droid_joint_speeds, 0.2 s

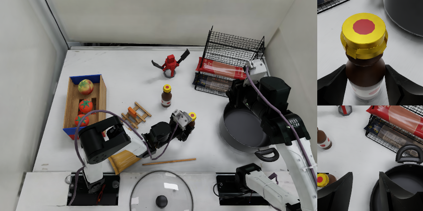R joints 16 49 65 -39 0 0, 269 -226 305, 87 25 -42, 27 -96 0, 36. L joints -62 106 35 61 -9 -1, 243 -92 81, 60 -78 -16, -79 -61 0, 50. Camera -155 46 951, 49 -1 -87, 0 -100 1

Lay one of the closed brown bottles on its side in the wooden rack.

[0.00, 0.00, 0.00, 0.00, 0.00, 0.00, 0.59, 0.01, -0.36, 0.14, -0.50, 0.01, -0.01, 0.91]
